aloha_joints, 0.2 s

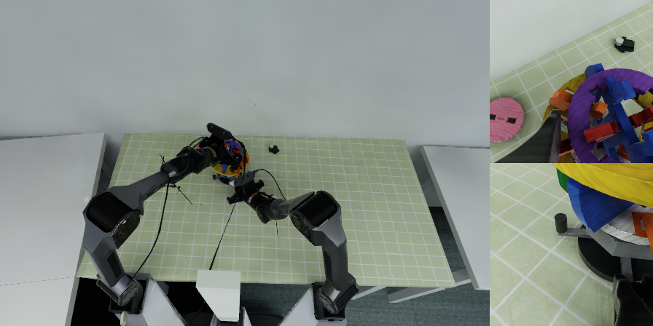R joints 40 117 -48 9 -34 -5, 381 -7 34, 71 47 -53, 55 -83 0, 13. L joints -32 104 -76 3 17 -3, 437 26 166, 64 -38 -67, -52 -86 0, 100. Camera -128 -32 944, 55 0 -83, 3 -100 2
[-0.563, 1.812, -1.328, 0.048, 0.296, -0.056, 0.99, 0.705, 2.046, -0.834, 0.154, -0.587, -0.082, 0.13]

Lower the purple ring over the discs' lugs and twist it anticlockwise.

[-0.561, 1.808, -1.324, 0.043, 0.282, -0.047, 1.00, 0.705, 2.046, -0.835, 0.154, -0.587, -0.082, 0.12]
